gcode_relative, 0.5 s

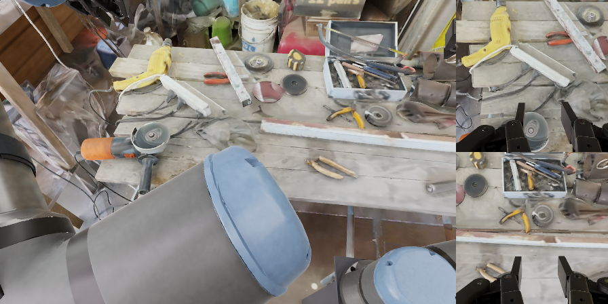R 368 -342 420, 47 -1 -88, 1 -100 2, 39. L 415 346 437, 46 -5 -89, -4 -100 4, 38. Camera -114 9 764, 54 12 -83, 13 -99 -6

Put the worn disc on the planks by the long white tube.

T1 G91 G1 X0.0 Y0.0 Z0.0 A0.0 B0.0 C0.0 S39.0
T2 G91 G1 X135.7 Y-44.0 Z-37.9 A-6.4 B7.2 C-11.6 S38.6
